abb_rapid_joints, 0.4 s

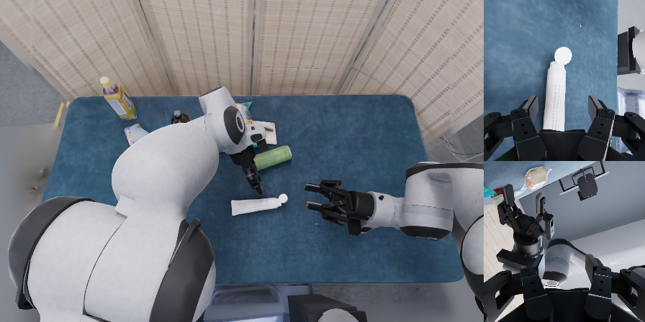R joints -16 17 -15 -150 75 78 -11, 368 -177 204, 22 97 7, -91 18 38, 50. L joints -27 30 7 -110 -38 108 37, 440 -43 101, -55 -37 -75, -80 -5 60, 60. Camera 195 17 894, 38 -1 -92, -5 -100 0
T_ROB_R: MoveAbsJ [-15.7,17.3,-15.2,-149.6,75.0,78.2,-10.6], vmax, fine, tool0;
T_ROB_R: g_MoveTo 49.5;
T_ROB_L: MoveAbsJ [-27.4,30.0,7.1,-109.7,-37.8,107.6,37.3], vmax, fine, tool0;
T_ROB_L: g_MoveTo 59.7;

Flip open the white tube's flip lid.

T_ROB_L: MoveAbsJ [-27.1,28.3,7.5,-109.6,-36.8,105.5,36.1], vmax, fine, tool0;
T_ROB_L: g_MoveTo 60.3;
